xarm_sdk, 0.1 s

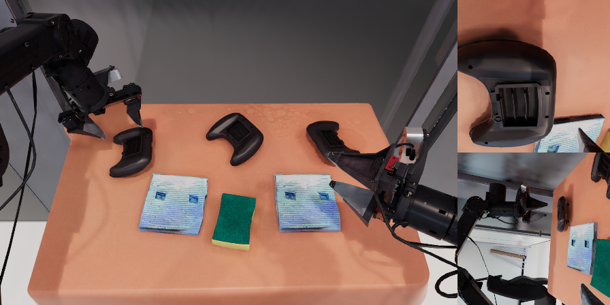R 259 -160 215, 56 81 -15, 10 -25 -96, 82. L 463 221 88, 4 -30 -95, 11 -95 31, 82. Camera -38 -1 649, 62 0 -79, 0 -100 0
right.set_servo_cartesian([259.4, -159.6, 214.6, -98.8, -13.0, -32.7])
right.set_gripper_position(850)
left.set_servo_cartesian([463.0, 221.1, 87.8, 162.2, -0.1, 6.7])
left.set_gripper_position(850)

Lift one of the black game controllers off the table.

right.set_servo_cartesian([259.4, -159.6, 214.4, -98.8, -13.0, -32.7])
left.set_servo_cartesian([459.5, 219.4, 89.5, 161.9, 0.7, 6.4])
